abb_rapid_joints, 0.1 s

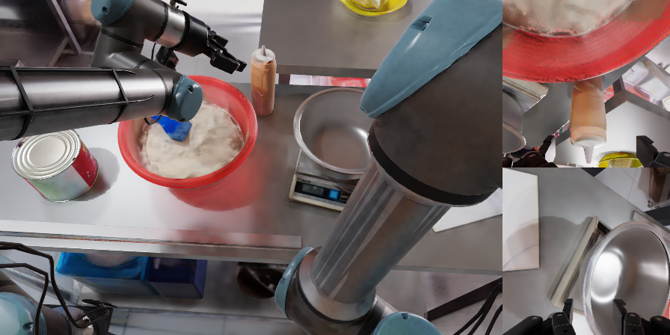R joints 53 -78 93 -81 -72 -58, 494 -404 214, -12 48 -87, -25 83 50, 48. L joints 60 -72 111 -172 -110 20, 607 -7 220, 39 -62 -68, 85 53 0, 87. Camera -46 -83 781, 53 3 -85, 5 -100 -1
T_ROB_R: MoveAbsJ [52.9,-77.7,92.7,-80.8,-72.0,-57.7], vmax, fine, tool0;
T_ROB_R: g_MoveTo 47.6;
T_ROB_L: MoveAbsJ [59.7,-72.5,110.7,-171.7,-110.4,19.8], vmax, fine, tool0;
T_ROB_L: g_MoveTo 87.3;

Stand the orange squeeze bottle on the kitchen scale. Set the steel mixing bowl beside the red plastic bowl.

T_ROB_R: MoveAbsJ [53.0,-76.6,92.0,-80.5,-72.0,-58.0], vmax, fine, tool0;
T_ROB_L: MoveAbsJ [59.7,-71.3,110.6,-173.3,-111.1,20.2], vmax, fine, tool0;
